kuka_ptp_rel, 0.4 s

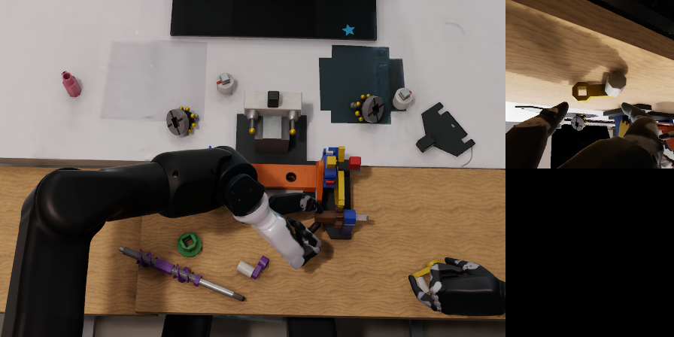R joints -57 -64 102 14 -106 22 -54, 379 -268 33, 65 35 -67, -49 87 -2, 57, tips 11 85 165, 13 159 178, -5 101 117, -19 108 113, -38 117 111. L joints -86 19 -106 21 137 3 47, 435 -79 71, 53 -75 -39, -59 1 -81, 17, tips 11 105 157, 12 150 161, 26 112 111, 34 109 111, 57 108 108. Camera 119 -9 1117, 35 3 -94, 10 -100 0

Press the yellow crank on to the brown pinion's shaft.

R: PTP_REL {A1 1.57, A2 -0.07, A3 -3.04, A4 0.10, A5 -1.26, A6 -1.43, A7 -0.48}
R: GRIP(64.4)
L: PTP_REL {A1 -0.01, A2 0.11, A3 -0.03, A4 -0.55, A5 0.03, A6 -0.29, A7 -0.33}
L: GRIP(0.0)
